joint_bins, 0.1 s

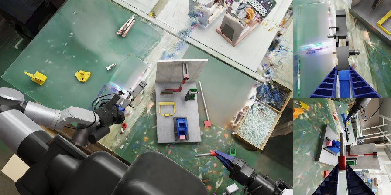R joints -8 -51 11 -79 -126 77 88, 308 -189 154, 8 95 -31, 27 28 92, 17. L joints -7 77 -58 -135 -11 55 4, 277 262 65, 63 -7 -78, -11 -99 0, 26. Camera 118 25 1130, 24 15 -96, 53 -85 0

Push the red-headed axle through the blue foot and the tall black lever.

111 132 139 140 136 124 143 0 110 114 136 115 159 166 128 0
